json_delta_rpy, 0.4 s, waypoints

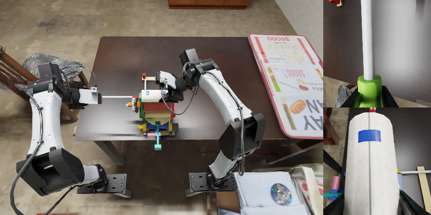R 317 -19 248, 2 72 -69, 100 2 5, 49. L 317 287 235, 49 -28 -83, -86 0 -51, 20. Camera -98 -2 843, 51 -2 -86, -2 -100 2

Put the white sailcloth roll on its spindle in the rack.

{"right": {"position": {"x": 6.4, "y": -2.3, "z": -12.6}, "rotation": {"roll": -1.8, "pitch": 1.0, "yaw": -0.7}, "grip": 0.08}, "left": {"position": {"x": 0.5, "y": 2.0, "z": -5.6}, "rotation": {"roll": 1.2, "pitch": 0.8, "yaw": 1.3}, "grip": 0.00}}
